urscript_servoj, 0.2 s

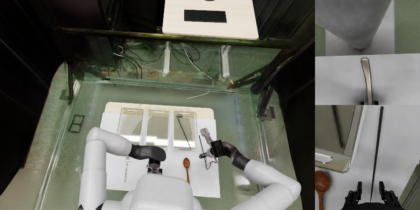R joints 64 58 -102 -98 112 43 -35, 349 -266 54, 8 3 -100, 30 -95 -1, 35. L joints -75 14 129 -94 11 -2 -51, 221 39 21, -17 0 -99, -2 100 0, 21. Camera 46 20 1292, 46 3 -89, 9 -100 1
servoj([1.1087, 1.0054, -1.7885, -1.7023, 1.9538, 0.7483, -0.6177]) # right
rq_move(128) # right
servoj([-1.3109, 0.2384, 2.2438, -1.6459, 0.2000, -0.0386, -0.8830]) # left
rq_move(180) # left

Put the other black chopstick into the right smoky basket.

servoj([1.1270, 0.9404, -1.7730, -1.6085, 2.0895, 0.8038, -0.6945]) # right
rq_move(126) # right
servoj([-1.3788, 0.2887, 2.2251, -1.7314, 0.1743, -0.0386, -0.9160]) # left
rq_move(140) # left
